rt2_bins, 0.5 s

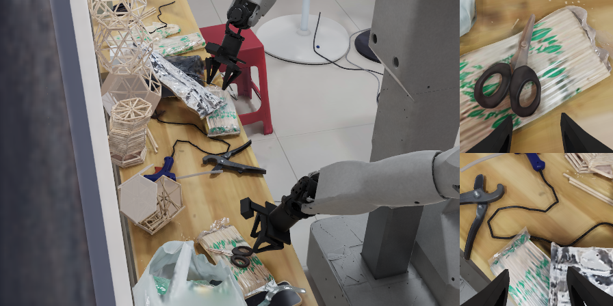R 494 -315 153, 48 41 -77, 65 -76 -1, 51. L 543 244 55, 53 -21 -82, -26 -96 7, 44. Base. Head 0 57. Camera 892 1263 1215, -21 -75 -63, -96 27 0

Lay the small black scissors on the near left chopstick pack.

0 128 128 128 128 128 128 107 99 141 177 129 128 129 130 128 128 128 128 128
